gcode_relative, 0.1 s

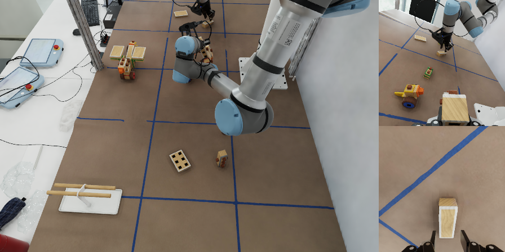R 318 -496 51, -24 -29 -93, 77 -63 0, 45. L 371 56 230, -24 -80 -55, -92 1 39, 32. Camera 385 1124 1007, 2 -57 -82, -100 -4 0

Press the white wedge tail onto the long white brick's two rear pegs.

T1 G91 G1 X-0.7 Y-1.5 Z-4.2 A0.0 B0.0 C0.0 S45.7
T2 G91 G1 X0.0 Y0.0 Z0.0 A0.0 B0.0 C0.0 S0.0
